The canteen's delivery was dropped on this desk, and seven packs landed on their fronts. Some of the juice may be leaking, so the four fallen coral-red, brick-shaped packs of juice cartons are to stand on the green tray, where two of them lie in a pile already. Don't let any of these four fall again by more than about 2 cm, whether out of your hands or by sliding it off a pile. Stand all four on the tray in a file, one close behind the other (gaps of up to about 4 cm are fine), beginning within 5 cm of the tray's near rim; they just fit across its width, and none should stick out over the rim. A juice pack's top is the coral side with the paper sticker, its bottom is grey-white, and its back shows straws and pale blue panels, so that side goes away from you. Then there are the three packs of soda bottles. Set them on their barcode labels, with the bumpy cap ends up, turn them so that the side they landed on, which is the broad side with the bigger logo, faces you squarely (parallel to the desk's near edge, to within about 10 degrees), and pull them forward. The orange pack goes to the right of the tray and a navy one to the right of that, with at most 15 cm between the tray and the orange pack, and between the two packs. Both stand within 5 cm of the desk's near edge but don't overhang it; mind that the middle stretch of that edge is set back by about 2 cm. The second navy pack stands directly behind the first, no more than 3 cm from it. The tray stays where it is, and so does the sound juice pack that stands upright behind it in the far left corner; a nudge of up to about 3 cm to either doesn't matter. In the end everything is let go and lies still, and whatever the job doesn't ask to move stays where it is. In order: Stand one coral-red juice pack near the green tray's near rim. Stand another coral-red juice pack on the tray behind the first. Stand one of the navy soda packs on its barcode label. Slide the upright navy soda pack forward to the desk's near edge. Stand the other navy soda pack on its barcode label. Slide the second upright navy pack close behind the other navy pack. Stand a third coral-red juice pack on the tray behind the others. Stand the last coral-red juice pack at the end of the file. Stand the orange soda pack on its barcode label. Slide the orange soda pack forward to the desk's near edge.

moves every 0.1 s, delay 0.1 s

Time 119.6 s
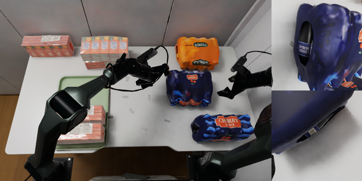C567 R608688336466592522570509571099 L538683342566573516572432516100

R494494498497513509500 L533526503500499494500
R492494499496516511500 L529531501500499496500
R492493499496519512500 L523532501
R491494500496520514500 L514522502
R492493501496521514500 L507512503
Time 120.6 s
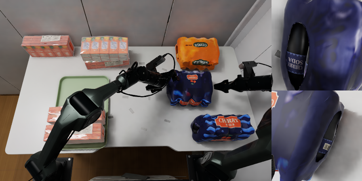C567 R604686338452581534588543522099 L548695342569570517568429516100

R494495504494520515500 L500503501
R495496506494519515500 L500502500
R495498506494519516500
R495501507494519516500
R495503508494519516500
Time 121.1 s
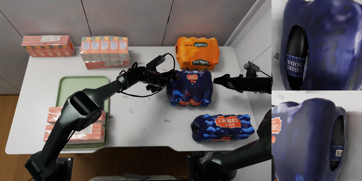C567 R602685340447574542580560495099 L549695343570570517568428516100

R494510509494519515500
R493515508494517514500
R494515507495514511500
R494513505497508507500
R494511503499504503500
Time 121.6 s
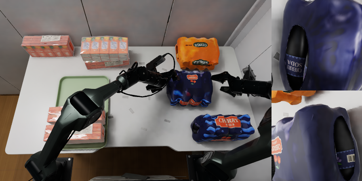C567 R601690343446569547568570476099 L549695343570570517568428516100

R494509501
R493508501
R492508501
R492508502
R491508501
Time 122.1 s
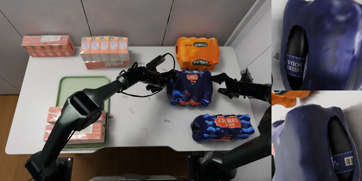C567 R600694343446569549566570473099 L549695343570570517568428516100

R493505501
R494502501
R495500501
R495500501
R495500501
R495500501
R496500501
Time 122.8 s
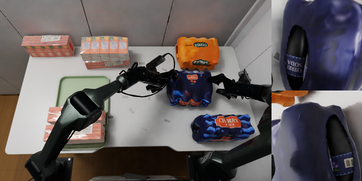C567 R598695343446569548567570474099 L549695343570570517568428516100

R497499500
hold
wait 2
R492499502 L506500501
R486499505500498501500 L511499502500499500500
R484498506 L514498503
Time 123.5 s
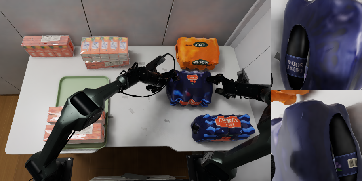C567 R596695343445569547566571475099 L550696343569570517568429517100

R489498505 L512495502
R492498503 L511495501
R493498502 L510495500
R493498502 L510496500
R492497502 L510496499
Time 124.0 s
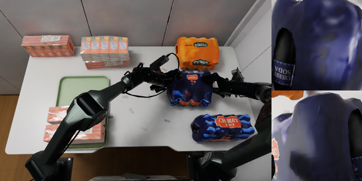C567 R592696344445569547567570476099 L554696344569570518567428518100

R490497502 L510496499
R488497501 L510496499
R488496501 L510495499
R488496501 L509495499
R489496500500498502500 L509495499
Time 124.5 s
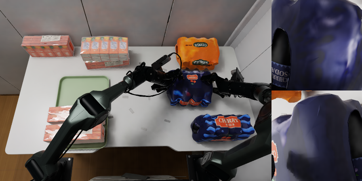C567 R592696344447570548568569475099 L555696344568572517569430519100

R489496500500498503500 L509494499502500497500
R489496500500498503500 L509494498502500497500
R489496500500498503500 L508494499502500498500
R489496500500498503500 L508494499
R489496500500498503500 L508494499502500498500
R479493495498495508500 L512486494502500495500
R470491490497492512500 L516478489502500492500
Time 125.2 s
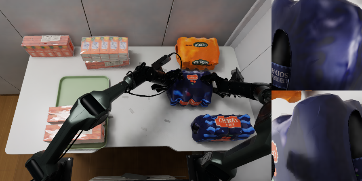C567 R591696344447570548568569475099 L555696344568572517569430519100

R461489486495490517500 L520471485502500490500
R452486481494487521500 L524464481502500489500
R447486477495487522500 L516472478500502492500
R442486474495488523500 L509480475498504495500
R433483468499489526500 L497482470497507495500
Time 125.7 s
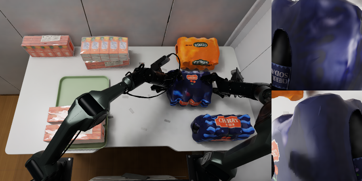C567 R590695343444568547566571476100 L554696343569570518568429517100

R437483470498490525500 L501481473497506495500
R431481466500491526500 L494482471497508495500
R432483469494492524500 L496482472496507495500
R431484471488492522500 L495482471497508495500
R433485475483492520500 L498481471496508495500
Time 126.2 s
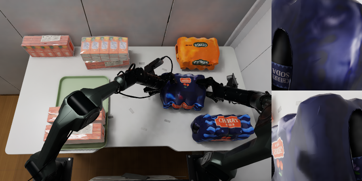C567 R581694338440562550559577475100 L544697339569571513569429515100

R435486475480492519500 L499481471496508494500
R429486469481488518500 L494481468496509494500
R435486470486487518500 L501480469496509494500
R431485465487484517500 L496480466495510494500
R440484469489485517500 L505479468495509494500
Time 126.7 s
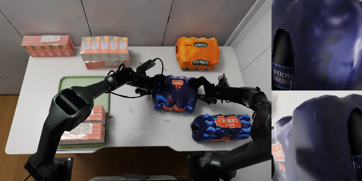C567 R571694334437568539558574465100 L534698336569571510570430511100

R435484464491481516500 L498479465494511493500
R431483460494478515500 L492479462494512493500
R438483464494480515500 L498479464494511493500
R437483460495476515500 L496479463493512492500
R436483457496473513500 L493478462493513492500
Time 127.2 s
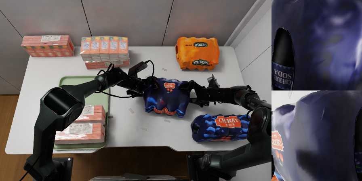C567 R559694328432568527563573474100 L523698333570572505571430507100

R443483462497476513500 L499478463493512492500
R443483465489482514500 L495478462493512492500
R443483467481487515500 L492478461493513491500
R440484472476493515500 L486478458492514491500
R439484475474497516500 L483478457492515491500
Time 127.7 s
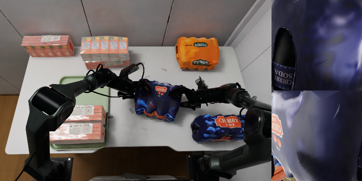C567 R547694321428568511564572474100 L512699329570572500572430503100

R443484477481499514500 L486478459492514491500
R447484477487500513500 L490478461492514491500
R454484480493500511500 L498478463493513491500
R460483484495500510500 L503478464492512491500
R469483489497500510500 L511478466492511491500
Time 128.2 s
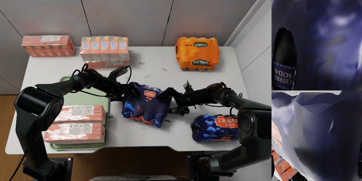C567 R534694314425566504560570461100 L500699325570572495572430499100

R476483493497499510500 L516477466492510491500
R489491496499499505500 L512481479495507493500
R499499498500499500500 L505485492499504496500
R501500499501500500500 L504486495500503496500
R509503497501500499500 L496487501501502497500
R515505496501500497500 L490488507502501497500
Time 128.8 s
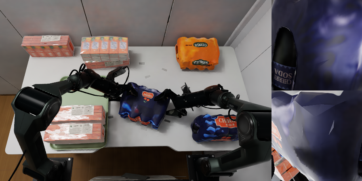C567 R533694313425566504559570461100 L499698325570572495572430498100

R518506497500501497500 L487488509503501498500
R516505495501501497500 L487490502502501498500
R512503492502501497500 L488492495
R508502490 L490493489
R507502492502501498500 L491495487
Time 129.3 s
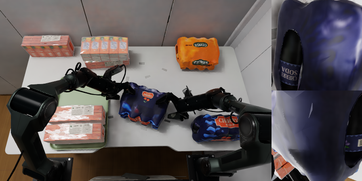C567 R535695308425566502560570461100 L496697326570571496571430496100

R507502495502501498500 L492495489
R507502497502502498500 L492494490
R507502497502502497500 L492494491
R507502497502502497500 L493494491
R508503500502502497500 L495495494
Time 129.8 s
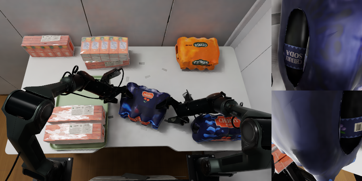C567 R535694304425566502560570461100 L494697321570571495571430496100

R508503504502502497500 L496495497
R508503506502503498500 L497495499
R508503506502503498500 L497495500
R508502506502502498500 L497495500
R508503506502502497500 L497495500
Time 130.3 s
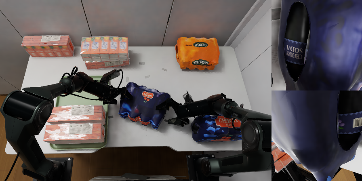C567 R535695304425566502560570461100 L493696321570571496571430496100

R507502505502502497500 L498496500
R506501504 L499497499
R504501502 L500498498
L500498497
L501499498
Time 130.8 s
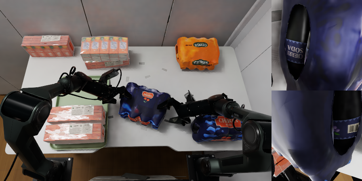C567 R537695305427568505561569461100 L493696321571570496570429496100

hold
hold
hold
R493500498 L500500497500501500500
R487500495500502501500 L500500493500502500500
R483500497 L505500492
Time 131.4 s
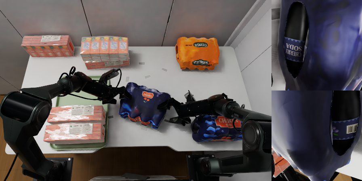C567 R536695305427568505561569461100 L492695320571570495570429496100

R481499499 L510500492
R486499501 L510500495
R489498502 L510499496
R490498503 L509499498
R489497504 L509499498
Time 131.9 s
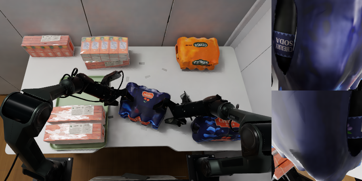C567 R531695304427568506561569460100 L495695318572569493569428495100

R489496505 L509499499
R489496505 L509498500
R489496505 L508498501
R492497504 L508498500
R492497503 L507498500
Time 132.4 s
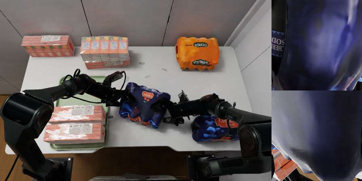C567 R529695305427568506561568459100 L497695317571570494570429497100

R493497502 L507498500
R493497502 L507498500
R493496502 L507498500
R493496502 L507498500
R493496502 L506498500
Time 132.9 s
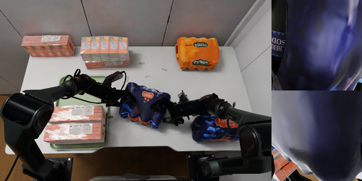C567 R529695305427569506561568459100 L497695317571570494570429497100

R493497502 L506498500
R487488503501498506500 L513490491499504496500
R481479503502497510500 L519482483496506492500
R476471504502496514500 L525475476494508489500
R471463504502496518500 L531468468491510485500
R472464504502496518500 L530469469491509486500
R472466504502496517500 L529470469492509486500
R473466504502497516500 L529470469492509487500
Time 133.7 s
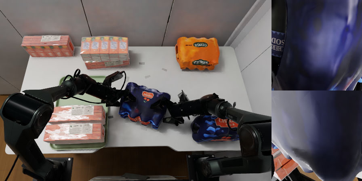C567 R529694305426567506560569460100 L497695317572570494570428497100

R473467504502497516500 L529470469492510487500
R473467504502497515500 L529470469492510487500
R473467504502497515500 L530470469492510487500
R473467504501497515500 L530471469492510487500
R473467504501497515500 L529471469492510487500
R475470504500498515500 L527472470491509487500
R478473504499499515500 L525475472489508488500
R478466508500499516500 L527467476490508487500
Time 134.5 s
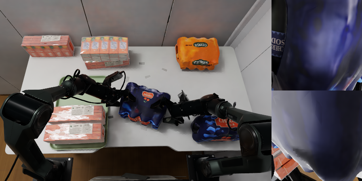C567 R529694305426567505559569459100 L497694317572569494569428497100

R477460511501499516500 L529459480492508487500
R479454516502499515500 L532452485493508487500
R482449521503499513500 L534446489494508488500
R485446526504499512500 L537444494495507491500
R486446529505499511500 L539445496495506494500
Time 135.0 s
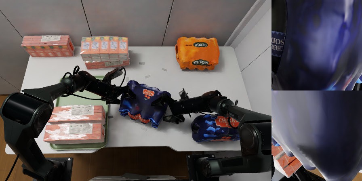C567 R529690308425566504558569457100 L498691322572569495569428499100

R487448530505499511500 L542447498496505497500
R489451531505500510500 L544451498497505499500
R492456538503506508500 L543455499495500497500
R494461544502512507500 L542461500492495495500
R495466546500516505500 L541466501490490493500
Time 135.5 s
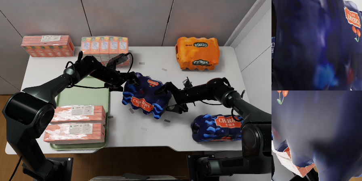C567 R533680320425566509555569452100 L503680335567574503574433503100

R496470546500518504500 L542468504491488493500
R496473545501516505500 L543472504492490492500
R495475543503513507500 L543477504492493491500
R494478540504508510500 L541482502492499489500
R494481538505505512500 L540487500492503488500
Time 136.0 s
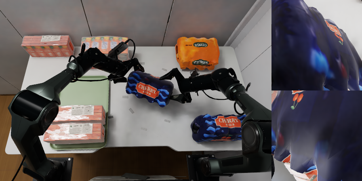C567 R538677332429567520548567444100 L506675346568572513571431514100

R494487537505503512500 L540493499491505489500
R491492533504501511500 L539498496491507490500
R486494522502499510500 L535500486490508493500
R482497514499498508500 L532504481489508495500
R478497507496496508500 L529508481489507497500
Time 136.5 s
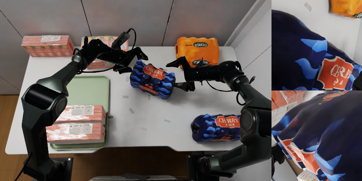C567 R544676345428563529543573447100 L511673356574566513564425514100

R478497506496496508500 L526511485490506498500
R479498508497497507500 L527512487492505499500
R480498509498498506500 L527513488494504499500
R481499510499498505500 L527514490495503499500
R482501512500499505500 L527516490495503499500
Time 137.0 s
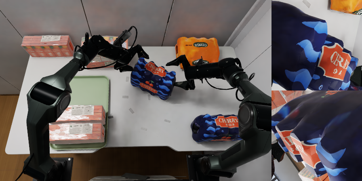C567 R543677346425562524542572445100 L512673358574566510565425515100

R483502513500499504500 L528517490494503499500
R484503513501499504500 L528518489494503499500
R484502511501500504500 L527518486494503499500
R484502510501500503500 L527518482494503499500
R484502510501500503500 L526518481494504499500
